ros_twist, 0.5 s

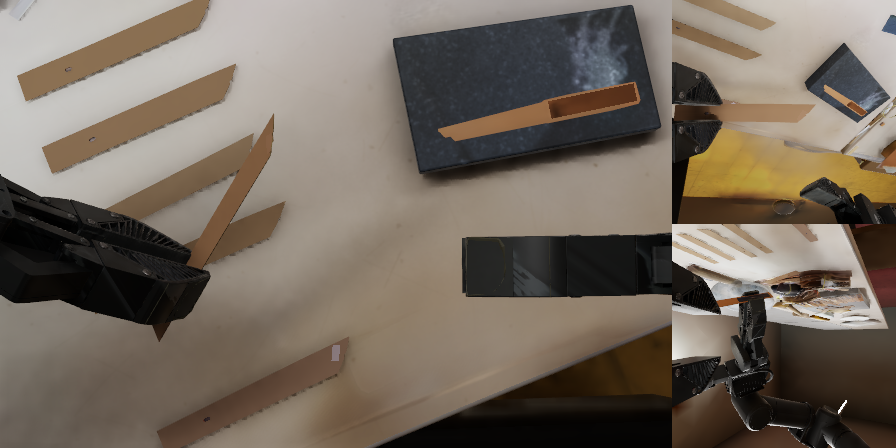R 295 -11 179, 0 100 0, 0 0 100, 39. L 291 145 113, -25 -70 -67, -55 -47 69, 15. Camera 302 21 708, 3 7 -100, -1 -100 -7

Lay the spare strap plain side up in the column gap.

right_twist: {linear: {x: 0.000, y: 0.000, z: 0.000}, angular: {x: 0.00, y: -0.01, z: 0.00}}
right_gripper: {position: 0.040}
left_twist: {linear: {x: -0.038, y: 0.028, z: -0.072}, angular: {x: 0.52, y: -0.38, z: -0.38}}
left_gripper: {position: 0.011}
